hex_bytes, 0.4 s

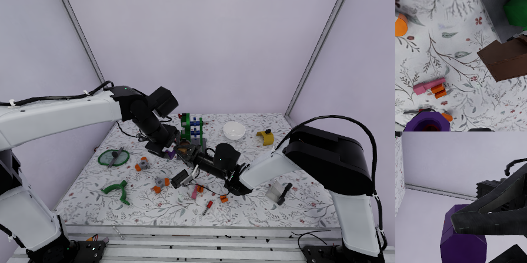R -84 412 361, -89 -8 45, -5 -96 -27, 19. L -100 409 353, 28 95 16, 45 -28 85, 59. Camera 598, -1 67 74, 100 2 0

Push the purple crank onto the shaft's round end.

800800800800800800FFF800800800800800800219
